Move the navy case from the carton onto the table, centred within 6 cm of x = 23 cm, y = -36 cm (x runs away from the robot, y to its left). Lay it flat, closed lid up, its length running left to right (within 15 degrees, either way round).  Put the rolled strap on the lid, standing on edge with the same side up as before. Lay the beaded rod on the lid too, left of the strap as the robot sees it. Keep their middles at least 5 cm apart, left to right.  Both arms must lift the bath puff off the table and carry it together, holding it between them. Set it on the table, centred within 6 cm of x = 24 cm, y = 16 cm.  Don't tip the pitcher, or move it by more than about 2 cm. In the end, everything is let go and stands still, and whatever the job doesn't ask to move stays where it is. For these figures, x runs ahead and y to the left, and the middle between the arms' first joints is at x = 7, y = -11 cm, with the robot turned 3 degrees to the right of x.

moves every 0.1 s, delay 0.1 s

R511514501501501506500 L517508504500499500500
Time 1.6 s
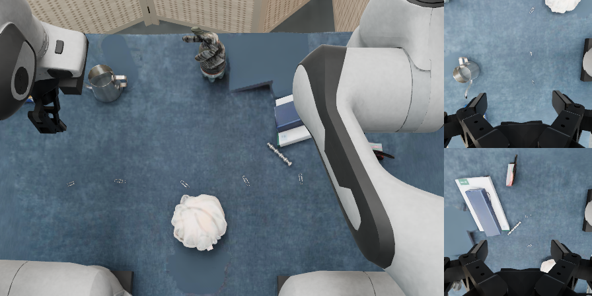C571 R554675330501600502498502400085e553593210 L430675332499600500498500400085e427592213

R522529502501503511500 L534515508500497500500
R535546504502504517500 L553524512500496500500
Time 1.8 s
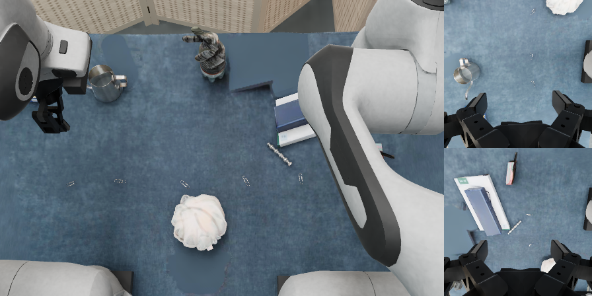C571 R556678330495600502497502400085e554593211 L434676333499600500500500400085e427591215

R536550506502504519500 L557527514500495500500
R537549506503504520500 L558526514500495500500
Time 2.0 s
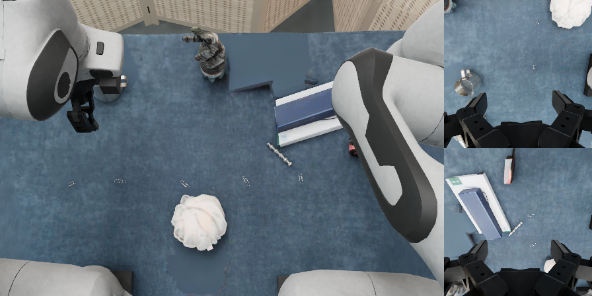C571 R564688330483598503493502400085e556591215 L445682335499600500503500400085e428589220

R538548506503504519500 L558526514499495500500
R536548507503504519500 L558525514500495499500
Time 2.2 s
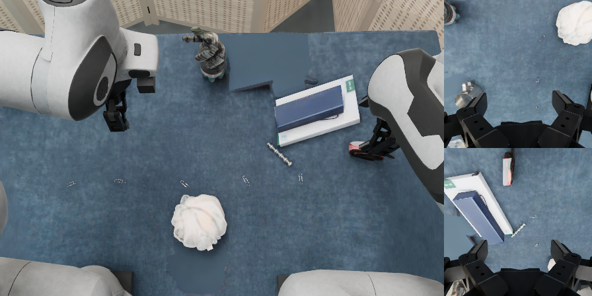C571 R572698331469595506489502401085e560588224 L457687338499600500506500400085e430587228

R536549508503503519500 L558526515500495499500
R538549509503503519500 L558526514500495500500
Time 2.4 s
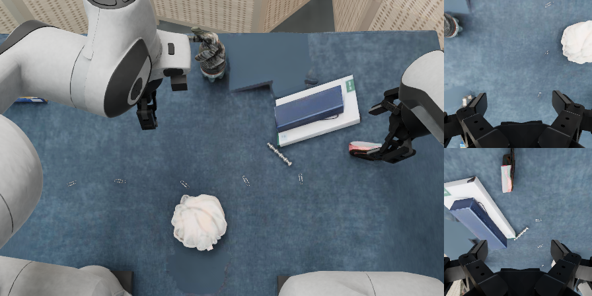C571 R579708332456589508486502401085e564586237 L469693341499600500510500400085e432585237

R539548508503504520500 L559525514499496500500
R536543509503504518500 L558525515500496500500
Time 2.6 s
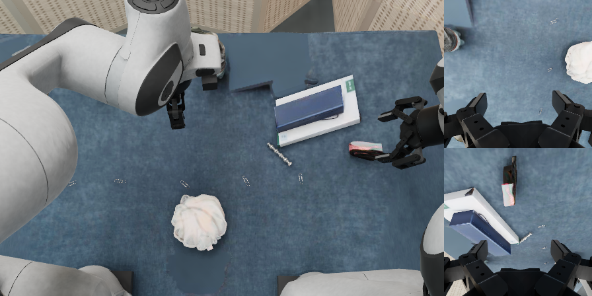C571 R587719332444582511482501402085e567587257 L481698344500600500513500401085e435584247

R533540509503503516500 L557526515500495500500
R518522506502501509500 L557527515500495500500
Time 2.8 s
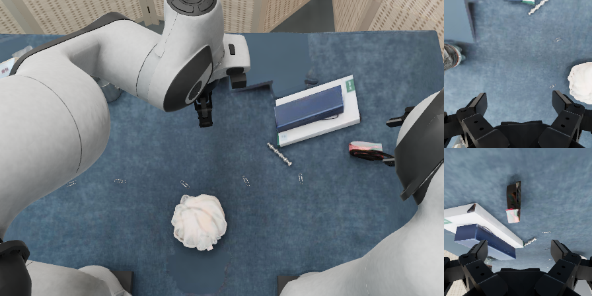C571 R594728334435575514479500402085e567593278 L493704347500600500516500401085e438585258

R506504503501500503500 L558526515500495500500
R497492504 L558525516500495501500
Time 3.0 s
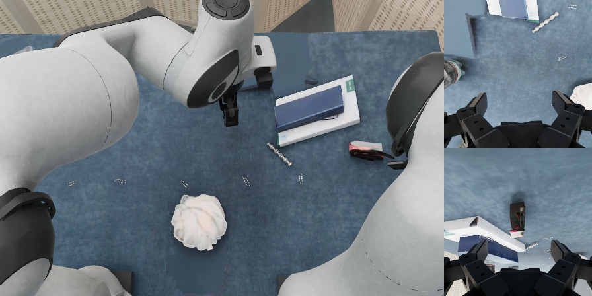C571 R598732335431571515479500402085e569598289 L505709350500600500520500402085e442587269

R498497499 L558525515500495501500
R501504497 L559526515500495500500
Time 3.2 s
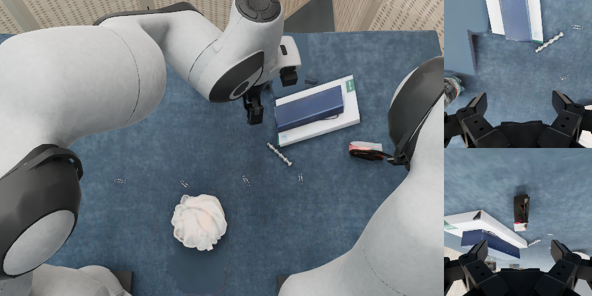C571 R597730336431571515479500402085e569597287 L518715353500600500523500403085e446591280

R500502499 L557527515500495500500
L556526515500495501500
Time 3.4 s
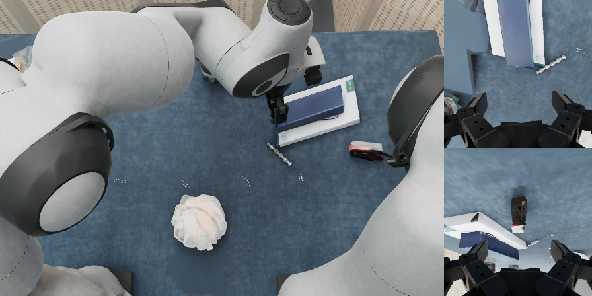C571 R597731335431571515479500402085e569597287 L530720355501600500527500404085e451598289

L557526515500496501500
L551522514500496501500
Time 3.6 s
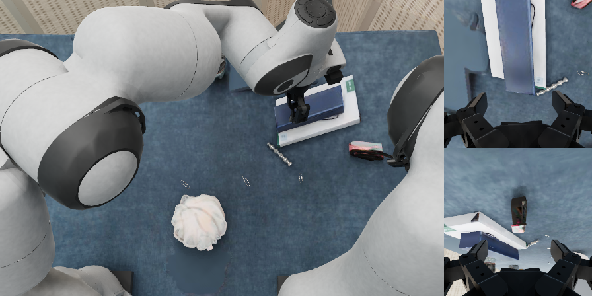C571 R597731335431571515479500402085e569597288 L542726358501600500530500405085e458605296

L543520513500496501500
L522510509
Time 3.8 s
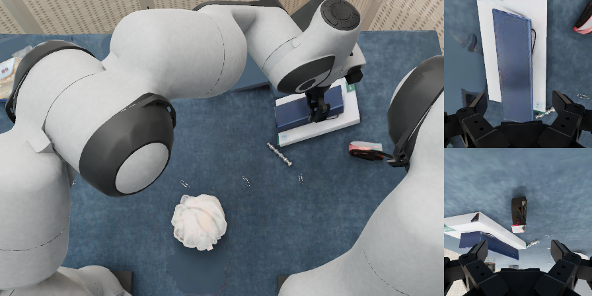C571 R597731335431571515479500402085e569597288 L552731361501600500532499405085e464613300

L506503504
L496498501
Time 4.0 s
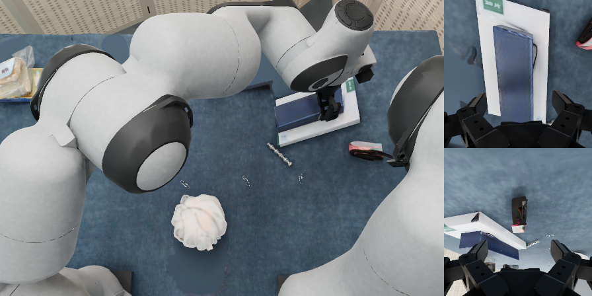C571 R597731335431571515479500402085e569597288 L556732362500600500533500406085e468617302

L497499500
hold
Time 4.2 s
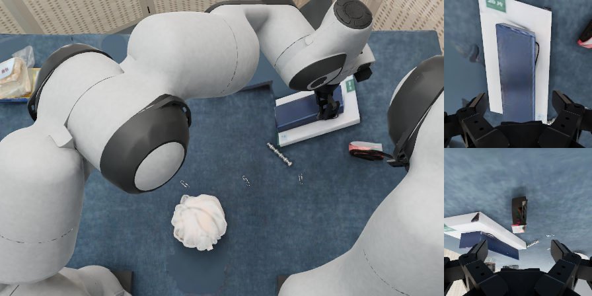C571 R597731335431571515479500402085e569597288 L555732363500600500534500406085e467616302

hold
hold
